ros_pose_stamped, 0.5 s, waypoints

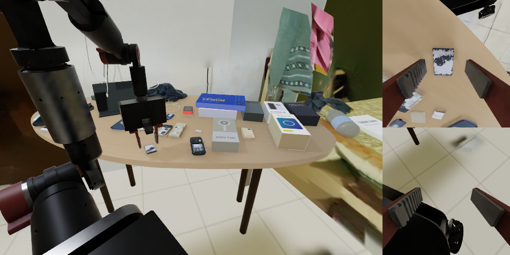R 353 -216 -391, 54 25 -81, 40 -92 -2, 70. L 308 519 39, -1 -1 -100, -97 25 0, 55. Base. Head 47 28. Camera 80 39 364, 60 65 -47, 74 -68 0
right_pose: {position: {x: 0.3530, y: -0.2161, z: -0.3910}, orientation: {x: -0.931, y: -0.190, z: -0.303, w: 0.071}}
right_gripper: {position: 0.0700}
left_pose: {position: {x: 0.3077, y: 0.5185, z: 0.0386}, orientation: {x: 0.612, y: -0.791, z: 0.002, w: 0.006}}
left_gripper: {position: 0.0554}
base: {forward: 0.0000, left: 0.0000, turn_left: 0.000}
head: {pan: 0.824, tilt: 0.487}

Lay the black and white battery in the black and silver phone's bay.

right_pose: {position: {x: 0.3531, y: -0.2161, z: -0.3910}, orientation: {x: -0.931, y: -0.191, z: -0.304, w: 0.071}}
left_pose: {position: {x: 0.3121, y: 0.5245, z: 0.0242}, orientation: {x: 0.608, y: -0.794, z: 0.002, w: 0.005}}
left_gripper: {position: 0.0558}
base: {forward: -0.0002, left: 0.0000, turn_left: 0.000}
head: {pan: 0.822, tilt: 0.487}
